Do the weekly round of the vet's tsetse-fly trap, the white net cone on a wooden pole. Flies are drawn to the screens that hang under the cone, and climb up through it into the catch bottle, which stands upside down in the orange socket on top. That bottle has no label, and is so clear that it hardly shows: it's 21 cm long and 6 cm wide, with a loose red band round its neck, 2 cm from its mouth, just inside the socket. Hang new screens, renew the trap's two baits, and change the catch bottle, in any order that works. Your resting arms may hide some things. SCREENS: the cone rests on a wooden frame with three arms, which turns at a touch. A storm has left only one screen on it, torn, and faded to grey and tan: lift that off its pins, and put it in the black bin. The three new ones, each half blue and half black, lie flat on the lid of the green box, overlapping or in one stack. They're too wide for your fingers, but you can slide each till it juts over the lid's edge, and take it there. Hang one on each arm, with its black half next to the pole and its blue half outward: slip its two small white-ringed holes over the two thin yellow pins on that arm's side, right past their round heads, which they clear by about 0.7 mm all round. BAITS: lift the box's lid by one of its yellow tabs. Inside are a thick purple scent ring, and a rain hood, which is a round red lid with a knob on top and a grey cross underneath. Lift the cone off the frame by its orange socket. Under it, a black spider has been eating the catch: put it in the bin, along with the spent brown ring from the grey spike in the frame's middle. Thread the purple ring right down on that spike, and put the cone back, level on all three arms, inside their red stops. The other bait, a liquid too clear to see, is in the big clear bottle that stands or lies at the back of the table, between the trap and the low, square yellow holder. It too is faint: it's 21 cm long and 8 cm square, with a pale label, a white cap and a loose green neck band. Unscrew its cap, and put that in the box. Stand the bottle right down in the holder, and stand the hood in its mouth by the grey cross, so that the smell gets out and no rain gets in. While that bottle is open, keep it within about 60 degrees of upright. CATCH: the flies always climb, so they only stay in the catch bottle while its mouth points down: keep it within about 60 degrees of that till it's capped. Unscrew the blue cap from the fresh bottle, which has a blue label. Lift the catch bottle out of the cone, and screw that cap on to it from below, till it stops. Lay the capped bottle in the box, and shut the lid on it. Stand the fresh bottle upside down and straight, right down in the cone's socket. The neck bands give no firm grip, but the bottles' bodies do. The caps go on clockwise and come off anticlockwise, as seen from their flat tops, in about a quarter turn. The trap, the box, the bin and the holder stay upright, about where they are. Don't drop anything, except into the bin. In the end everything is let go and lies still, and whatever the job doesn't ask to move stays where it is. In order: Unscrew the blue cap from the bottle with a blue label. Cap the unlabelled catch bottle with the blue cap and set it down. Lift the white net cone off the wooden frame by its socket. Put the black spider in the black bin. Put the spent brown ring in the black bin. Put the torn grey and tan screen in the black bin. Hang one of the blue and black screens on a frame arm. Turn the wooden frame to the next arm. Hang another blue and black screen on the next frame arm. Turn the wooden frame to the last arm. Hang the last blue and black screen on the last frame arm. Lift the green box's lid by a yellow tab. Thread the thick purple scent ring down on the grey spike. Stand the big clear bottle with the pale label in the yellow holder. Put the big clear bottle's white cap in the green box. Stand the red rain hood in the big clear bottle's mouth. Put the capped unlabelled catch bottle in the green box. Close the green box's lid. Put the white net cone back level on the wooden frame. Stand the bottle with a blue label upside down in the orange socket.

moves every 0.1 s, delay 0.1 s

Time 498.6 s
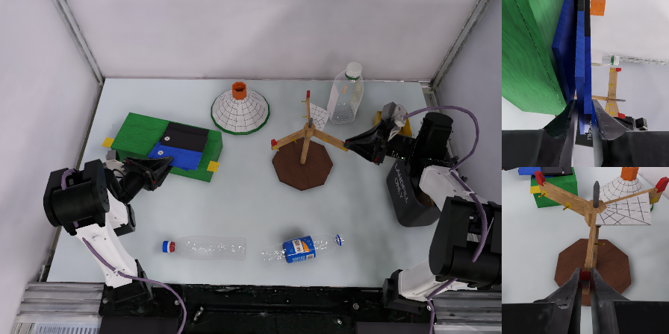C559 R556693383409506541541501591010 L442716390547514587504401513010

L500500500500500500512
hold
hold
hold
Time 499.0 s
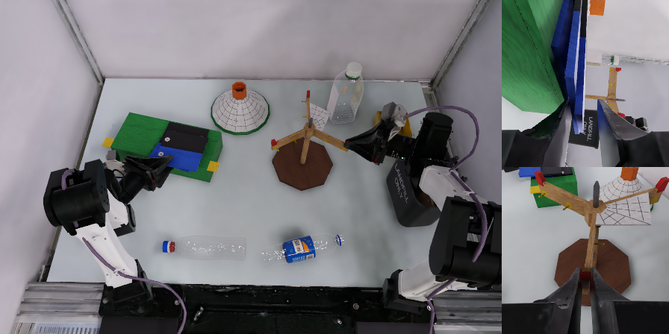C559 R556693383409506541541501591010 L442716389547514587504401513022

hold
L500503499500501500506
L500505498501501500506
L497509496500502500507
L495510495
L490505494
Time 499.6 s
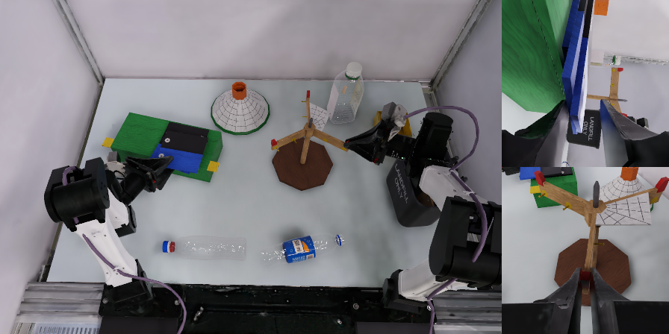C559 R556693383409506541541501591010 L442718389547514587504401514029

L485502495
L482501495500502501500
L482501496
L481500498500502501500
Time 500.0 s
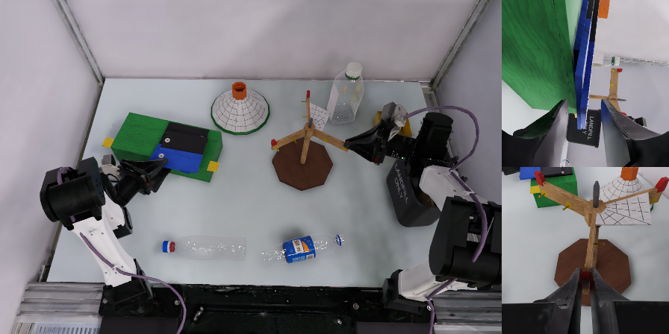C559 R556693383409506541541501591010 L437719388547514587503401514030

L479498500501501502500
L485498501
L492498501501502502500
L498498501501503502500
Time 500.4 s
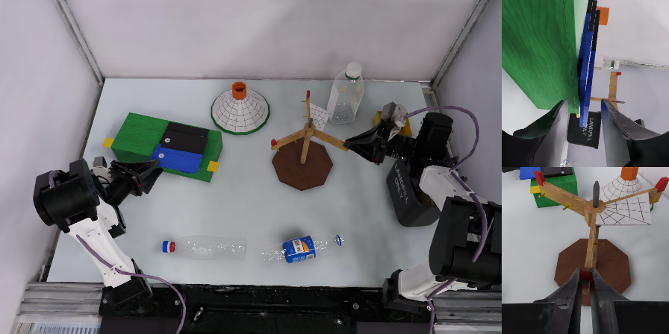C559 R556693383409506541541501591010 L432720387545514588503401515030

L498498502501503502500
L498497502502503502500
L497497502502502502500
L497497501
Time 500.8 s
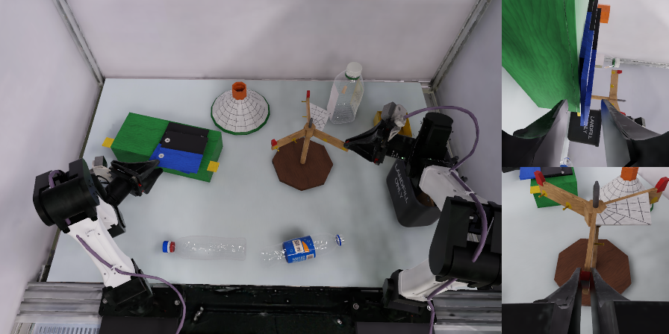C559 R556693383409506541541501591010 L432720388547514587504401514030

L498499500
hold
L500498501
L499498501
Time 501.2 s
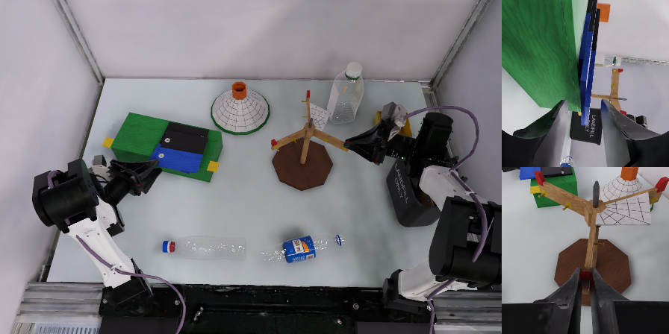C559 R556693383409506541541501591010 L432720388547514587505401514030

L499498501
hold
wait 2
L498499500500500499495
L496498500500499500495
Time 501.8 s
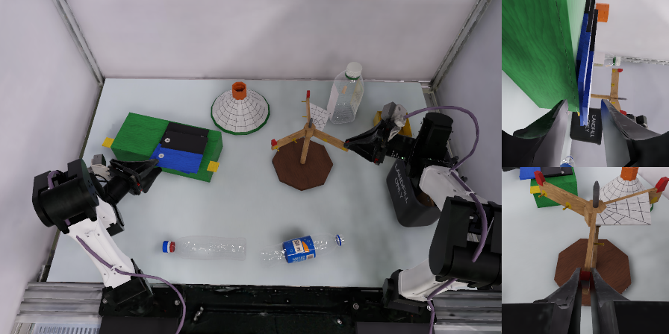C559 R556693383409506541541501591010 L432719388547514587505401513029

L496498500
L498499500
L500500500499500499475
L501502499499501499475
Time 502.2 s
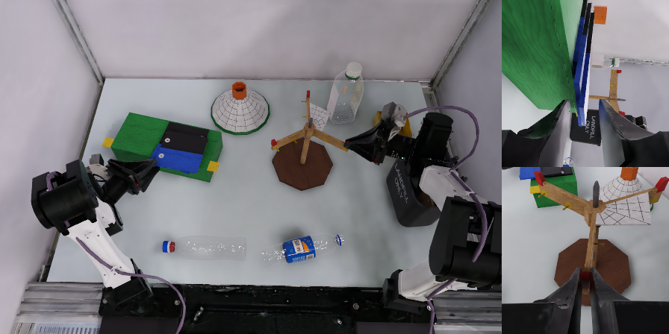C559 R556693383409506541541501591010 L431718388547514587505401513021

L501502499499501499485
L501502499
L501502499
L501502499
L501502499
L501502499
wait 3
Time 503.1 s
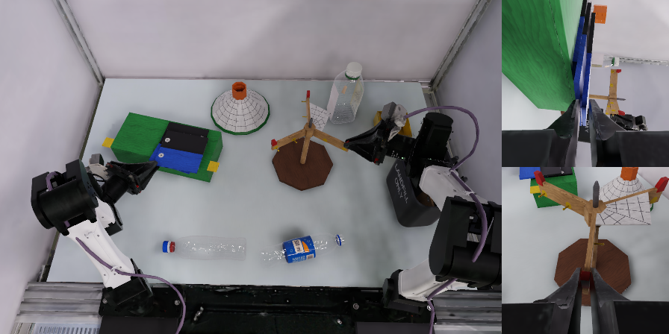C559 R556693383409506541541501591010 L431718388547513587505401513006

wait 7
L501497498
L502492497
L501491491500501500496
L500490486
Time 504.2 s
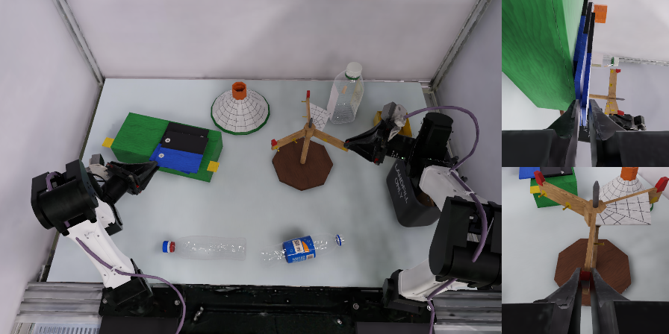C559 R556693383409506541541501591010 L431718388548514587504401514006

L497492482
L496495479500499501496
L498497484
L500499489
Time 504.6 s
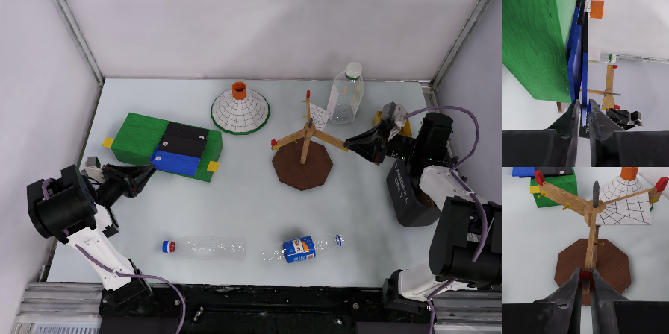C559 R556693383409506541541501591010 L429716384548514587503401514005

L502499494
L503499495
L503499495
L502499495
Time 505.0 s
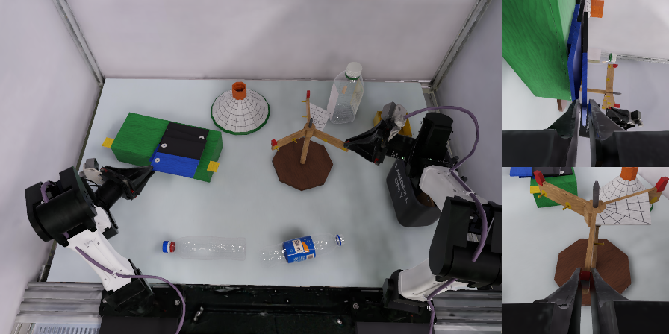C559 R556693383409506541541501591010 L429716383548514587504401514005

L502499496
hold
hold
hold
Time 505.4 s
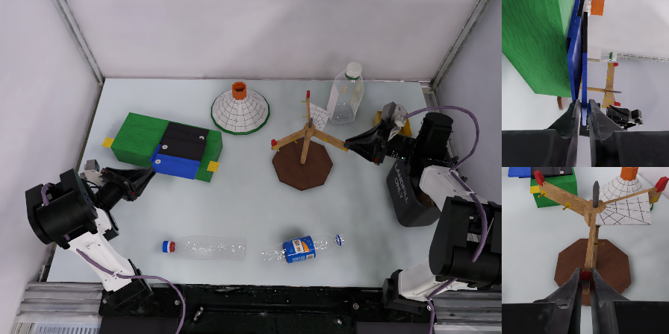C559 R556693383409506541541501591010 L430716381548514587504401514005

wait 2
L499505501
L499509501
L499509501501499501523
L499508501500499501523
L499506501500499501520
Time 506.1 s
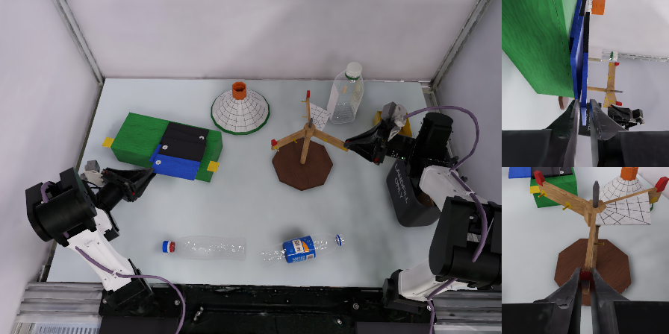C559 R556693383409506541541501591010 L430717381548514587504401514016

L498501503
L498501503
L498501503
L498501503
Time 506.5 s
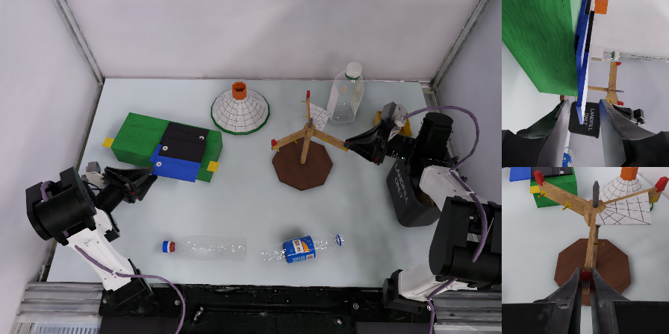C559 R556693383409506541541501591010 L430718381548515586504401514026

L505503503
L511504504500498500500
L518504505499500499500
L524503506498502498500
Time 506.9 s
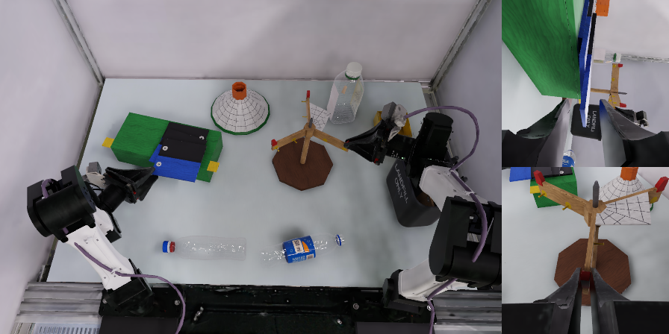C559 R556693383409506541541501591010 L431719381547515587505401514026

L524503506497503497500
L524504505495504497500
L516494504497502498500
L508483504500500499500
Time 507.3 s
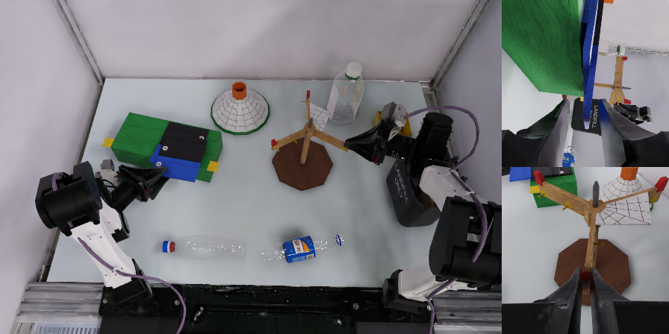C559 R556693383409506541541501591010 L439720382552516584506401515026

L501482503
L500485503
L501495501498500498500
L502500501496500497500
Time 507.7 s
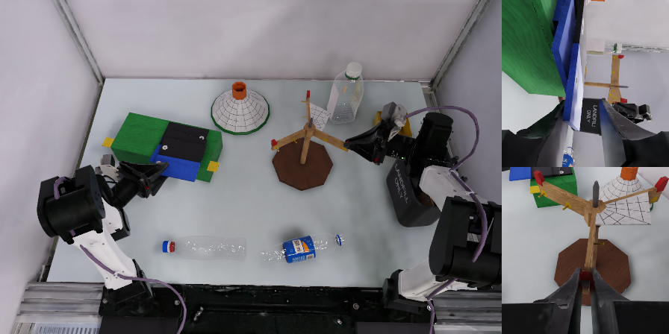C559 R556693383409506541541501591010 L440716383551514585508401512026

L502499501497500497474
L502498501498500498474
L501497501499500498484
L501498501
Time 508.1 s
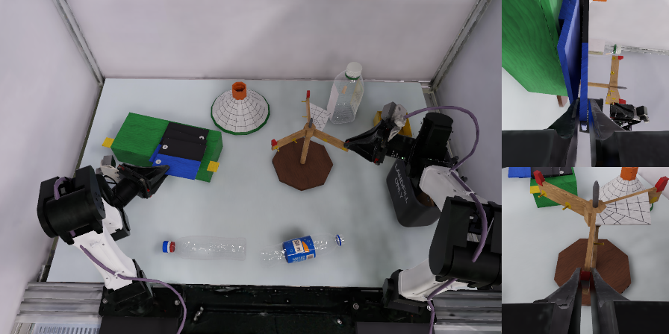C559 R556693383409506541541501591010 L440716383551515585506401514005

hold
hold
hold
hold
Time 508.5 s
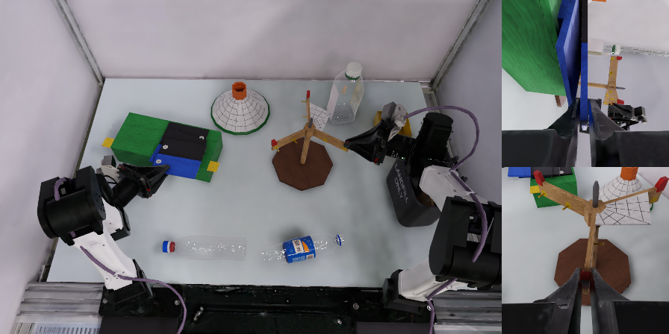C559 R556693383409506541541501591010 L440716383551515584504401515005

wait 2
L501489499496500499496
L502479497492500497496
L501461498497500499496
L498450501503500502496
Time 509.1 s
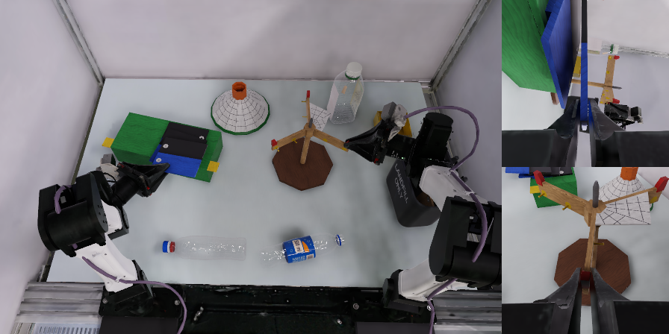C559 R556693383409506541541501591010 L441711383552517584504402517005

L497469503
L498489502
L507504499502503511496
L517504496508507523496
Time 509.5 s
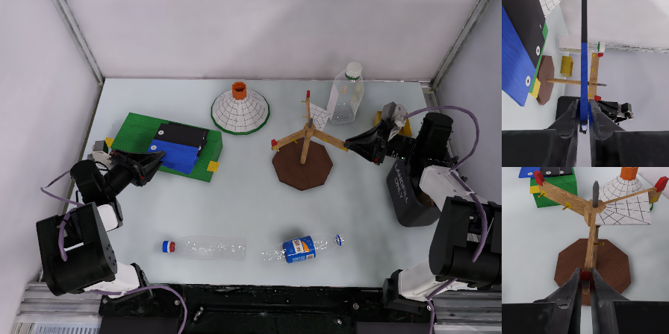C559 R556693383409506541541501591010 L441699383552514584506401513005

L530493490520512535496
L536482487528515541496
L540488480531517544496
L542498476530517544496
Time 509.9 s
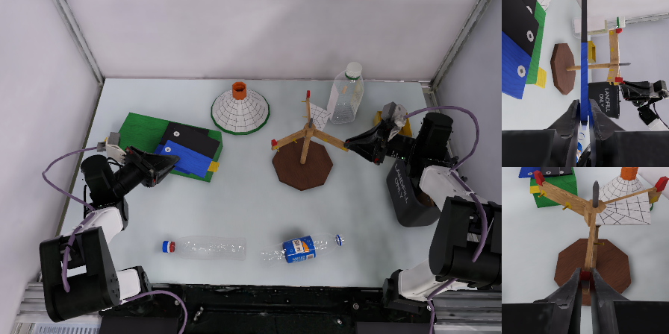C559 R556693383409506541541501591010 L453697378559516579534406494005

L542512472529518544496
L541522471529519543496
L538529474528519542496
L535534477528519541496
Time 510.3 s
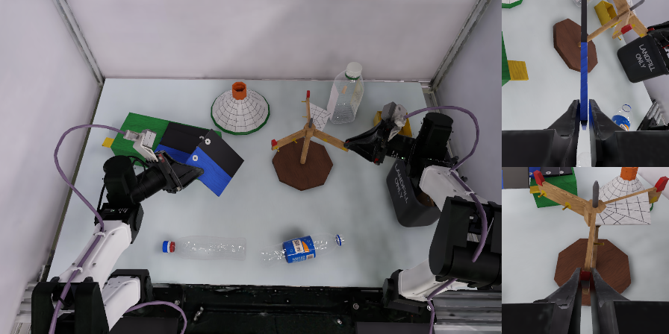C559 R556693383409506541541501591010 L471695366570517569560434455005

L536531485529520540496
L538525492531520538496
L547509505532520531496
L556490517534520524496
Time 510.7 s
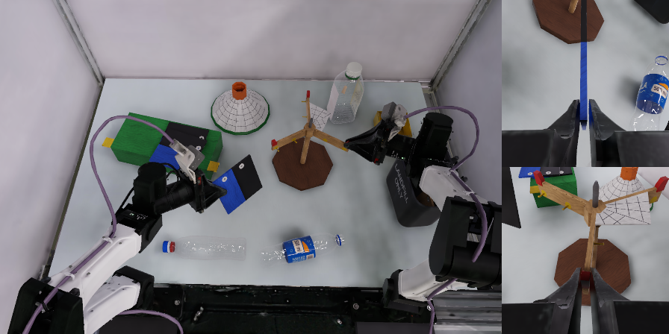C559 R556693383409506541541501591010 L486705356579528554561471426005

L552494531526513516496
L544507537518507510496
L533510541512501505496
L529503542509499501496
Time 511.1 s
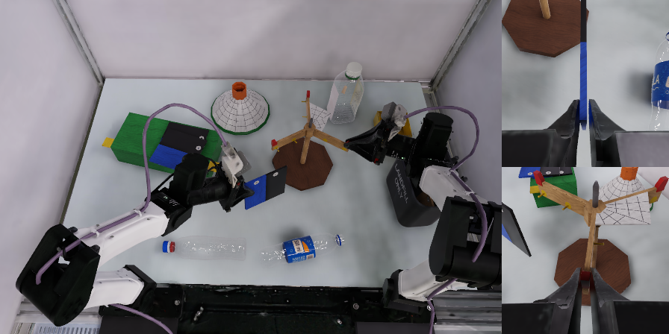C559 R556693383409506541541501591010 L502711358582537543548494412005

L530487543510498497496
L534477543511499495496
L533479540510500495496
L531483537508500496496
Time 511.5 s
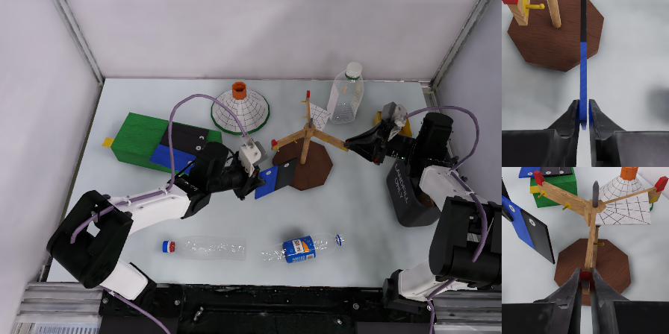C559 R556693383409506541541501591010 L510713368581539544549498413005

L521487527507500496496
L513488518506499496496
L506489512506499497496
L505489510506499497496
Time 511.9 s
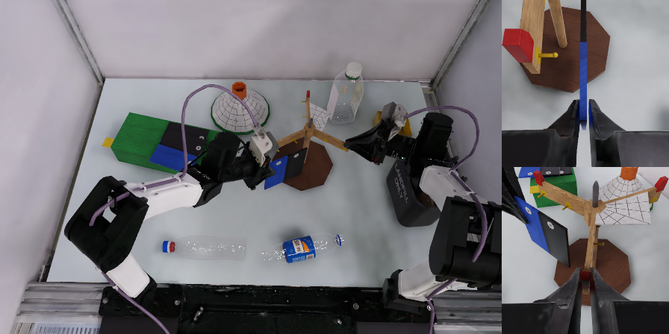C559 R556693383409506541541501591010 L515712374581538544548499413005

L505489510506499496496
L505489510506499496496
L504490510505500497496
L503492508504500497496
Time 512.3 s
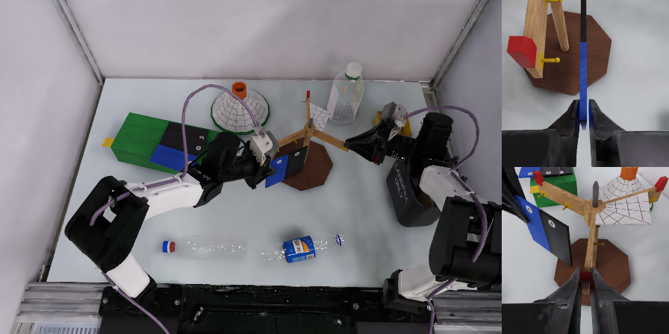C559 R556693383409506541541501591010 L516711375582536546549500413005

L502495506
L500497502
L500500500
L499502499
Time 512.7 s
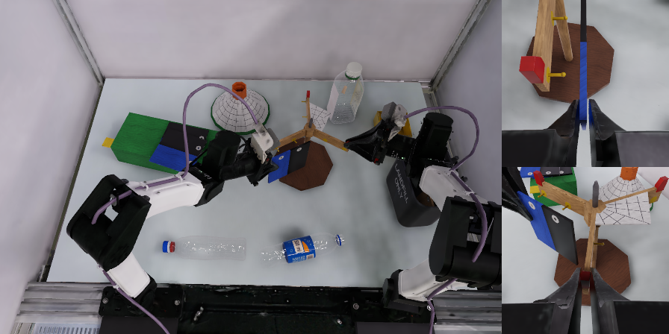C559 R556693383409506541541501591010 L517709376582532547549502413005

L499502498
L499503498
L499503498
L499503498
L499503498
L499503498
L499503498
L497498504
L494494510499499500496
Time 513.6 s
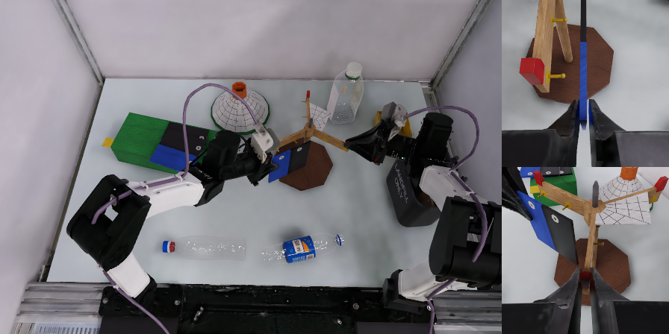C559 R556693383409506541541501591010 L517709376583532546548502412005

L494494510
L497494508
L500497503
L501499502
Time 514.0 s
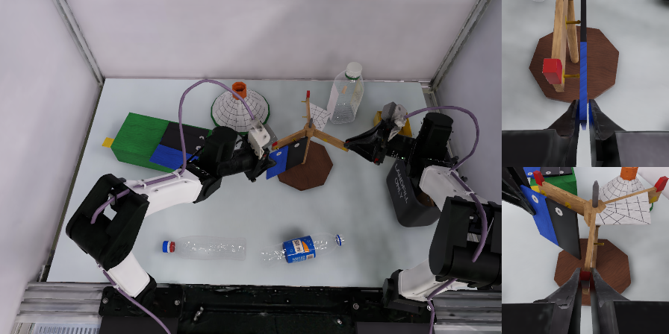C559 R556693384409506541541501591010 L516708379582531547549501413005

L501499502
L500498502
L500498502
hold
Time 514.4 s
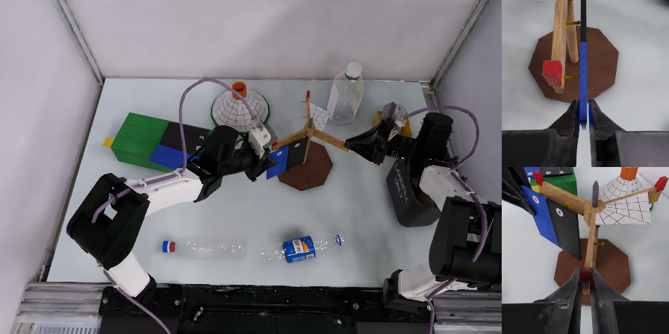C559 R556693384409506541541501591010 L516708379582532547549501413005

hold
hold
hold
hold
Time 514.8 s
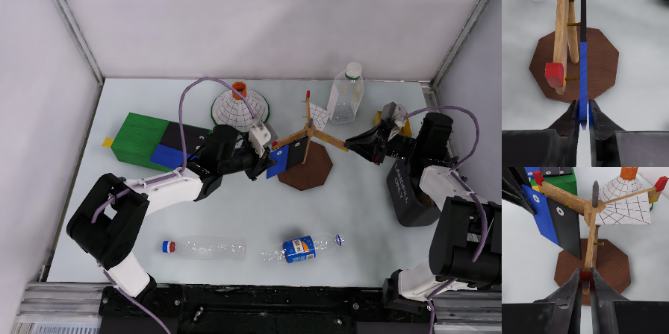C559 R556693384409506541541501591010 L516708379582532547549501413005

hold
L499500502
L498500504
L498500505
L499501504
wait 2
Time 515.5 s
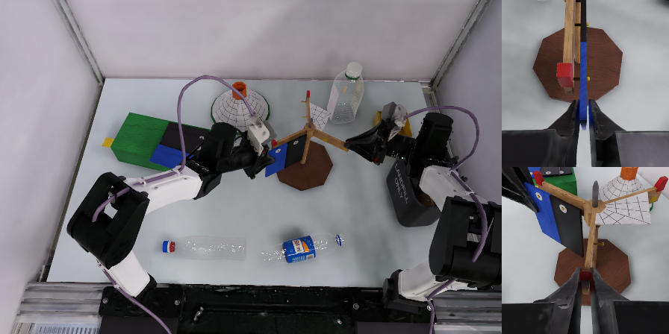C559 R556693384409506541541501591010 L515708380582532547550501413005

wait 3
L499500502
L497500504
L497499504
L498499503
hold
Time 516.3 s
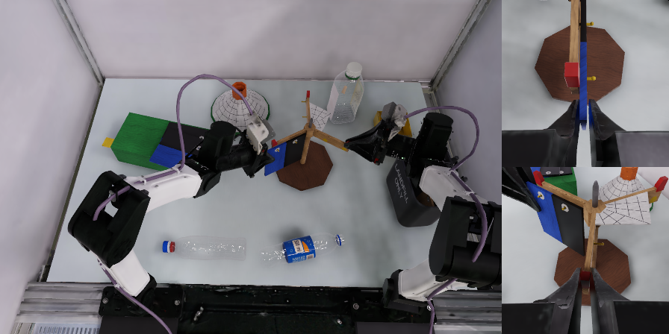C559 R557693384409506541541501591010 L515708381582532547549501413005

hold
hold
hold
L500501500500500501518
L500501500500500501518
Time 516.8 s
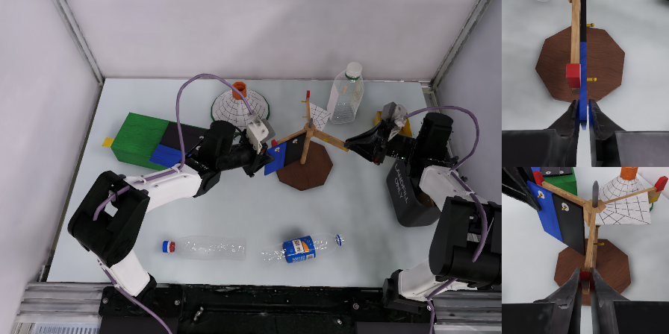C559 R557693384409506541541501591010 L515708382582532547549501413005

L500501500500500500517
L500503499
L499504498
L499504498
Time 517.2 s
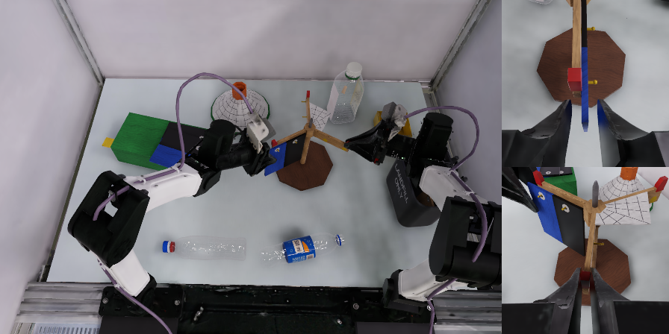C559 R557693384409506541541501591010 L515707382582531547549502413022

L499503498
R500500500500500500537 L499503498
R500500500500500500537 L499503498
R500500500500500499532 L499503498
R502502504500502498500 L499503498
R503504505500503498500 L499503498
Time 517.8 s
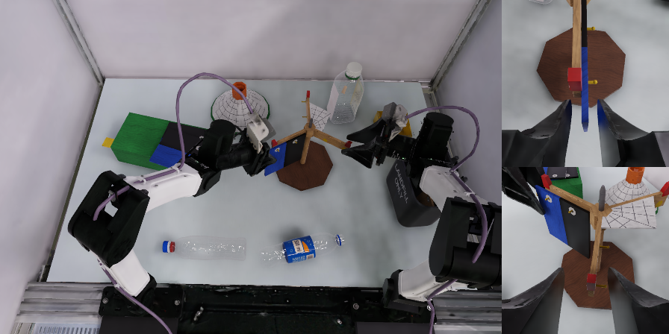C559 R556692382408505539539501592045 L515707382582531547549502413022

R503504505500503498500 L499503498
R503503505500503498500 L499503498
R503503505500503498500 L500502499
R502502504
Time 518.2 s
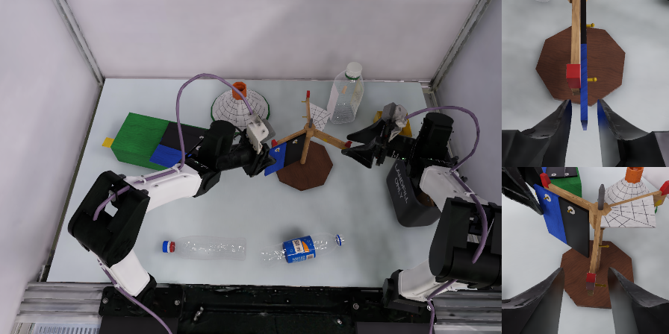C559 R556692382408505539540501592045 L515708382582532547549502413022

R501502503 L488500491500501500500
R501501501 L475501483500502501500
L465499479500501500500
L463487483503499499500
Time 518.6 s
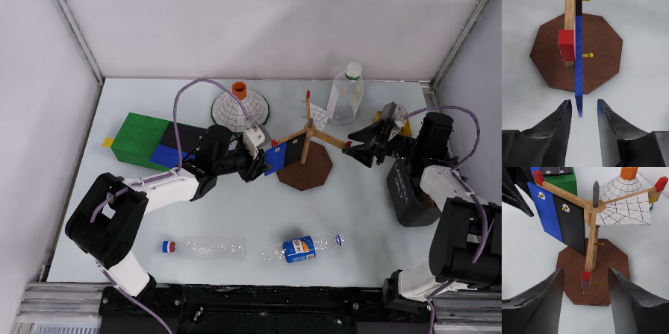C559 R557693383409507541541500591045 L510711378582535546549499413022

R509499490499504501500 L476484490504500498500
R519497480497508501500 L489489494503501499500
R538499480495516500500 L485501503514495511500
R552505484491521499500 L475509509526488523500
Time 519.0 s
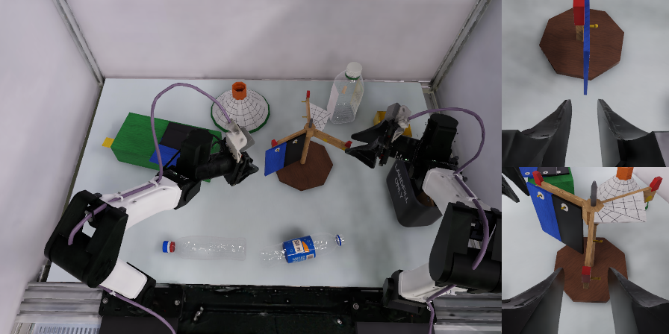C559 R560691382411507546546499589045 L503708376582532548550501414022

R531514491485523495485 L462513503535485533507
R504523494480523492485 L456508498540484537507
R483521493479522490474 L447502496542485540509
R481517492481524490484 L440498496542486541500
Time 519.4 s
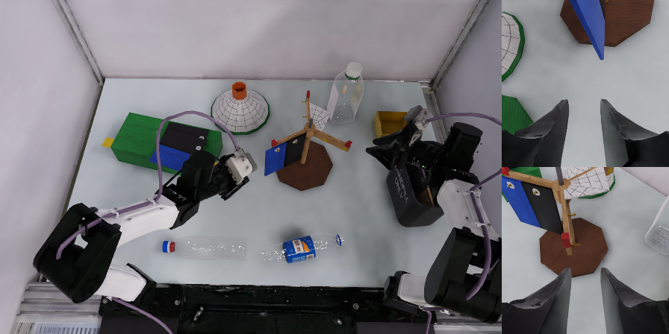C559 R568690380424516563564502577029 L494717372567539563551536422029

R493518492482530491479 L435494500540486543507
R503520492483535492489 L433491502538486544500
R499515491488533494488 L433488508534486543506
R493507490493529496500 L433487511531485543500
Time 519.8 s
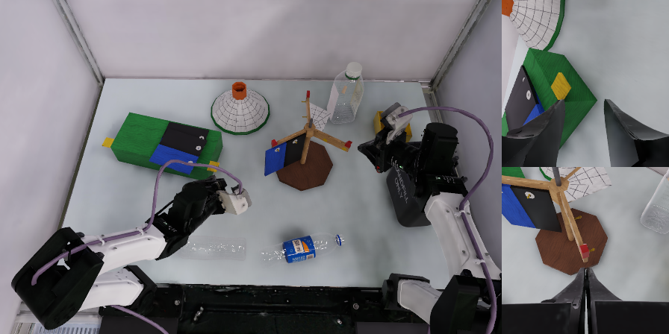C559 R562689379442530576579500561001 L476723368546538580533577445036

R485511500496520498500 L436485516525485541500
R482518510496512499500 L438484519522484538500
R484528521495508500500 L443489519515484533500
R485530527496504501500 L449496516510486529500
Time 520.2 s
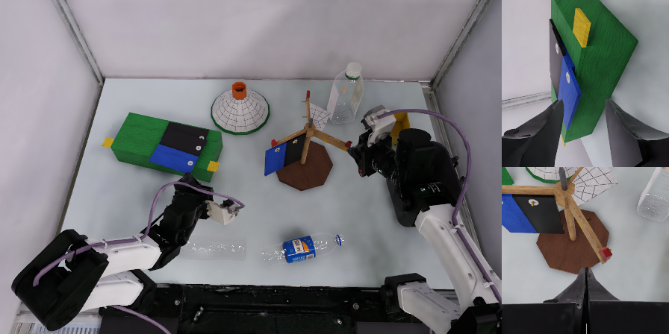C559 R554689377454536581587498550000 L458724372523534591504593464038

R497518535499506502500 L466493511507490519500
R507505541503508502500 L481489508506493511500
R513495547505510503500 L492486505506496505500
R516485552507510503500 L494488503505497502500
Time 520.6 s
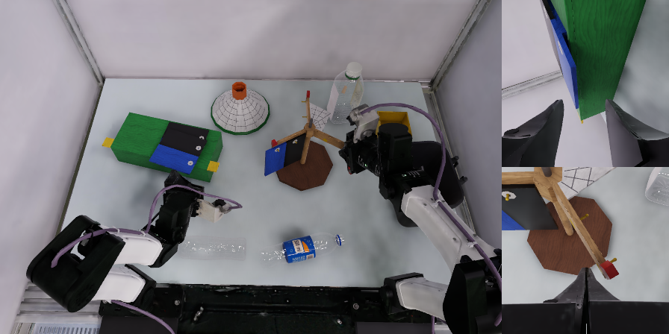C559 R553700385458544579588501547000 L448726375510534594488594467038

R512483555508509503500 L495489503504497501500
R508484555507507503500 L495491502504496501500
R499486554507505503500 L495492502503497501500
R493487552507503503500 L496493502503497500500
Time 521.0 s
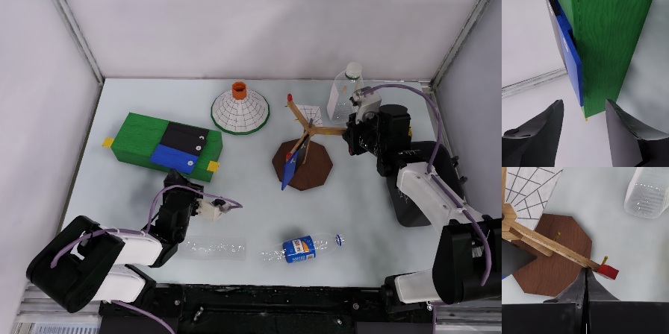C559 R557699398463544582591501541000 L447724375509532594487594469038

R486487550507501503500 L499496501
R481488549507500502500 L500497501
R474488545506498502500 L501498501
R466489541506497503500
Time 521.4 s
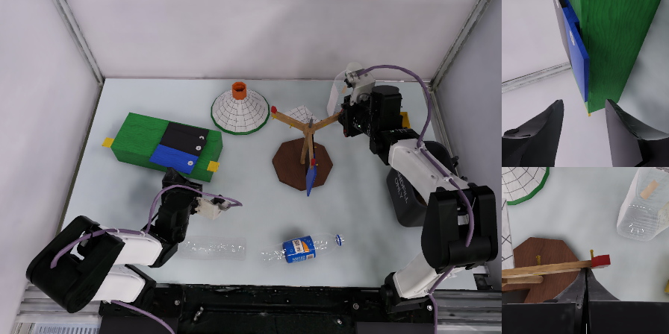C559 R554699412464544582592501540000 L446723375506530595487595471038

R462490534505495503500 L502500501
R461492528505495503500 L502500501
R463493521504495503500
R464495516503495503500
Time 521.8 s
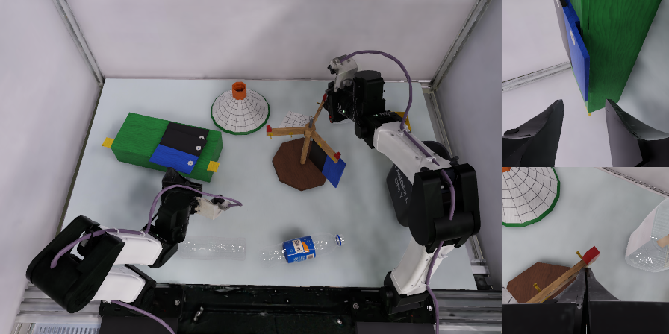C559 R545697421459542581589500545000 L446723375506530595487595471038

R474496511503497503500
R484497508502499503500
R491499505501500503500
R494499505502500503500
